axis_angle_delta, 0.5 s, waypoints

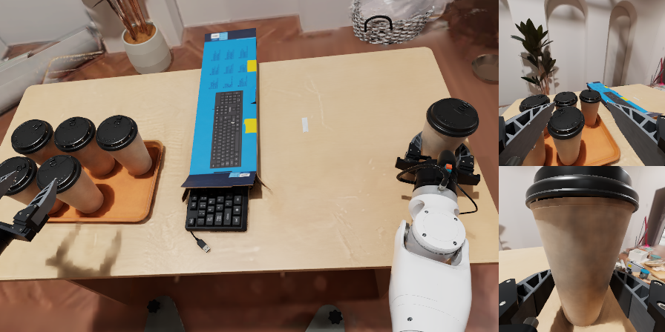R 598 -496 50, 95 -27 -14, -28 -96 0, 69. L 404 259 215, 97 -20 -13, -21 -98 0, 82. Camera 138 -210 703, 51 15 -84, 7 -99 -13

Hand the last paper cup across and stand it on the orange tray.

right position: -1.2 3.4 11.3; rotation: 0.01 -0.03 1.00 8.6; gripper: 6.3
left position: 1.3 -3.6 2.2; rotation: 0.02 0.01 -1.00 13.2; gripper: 8.3
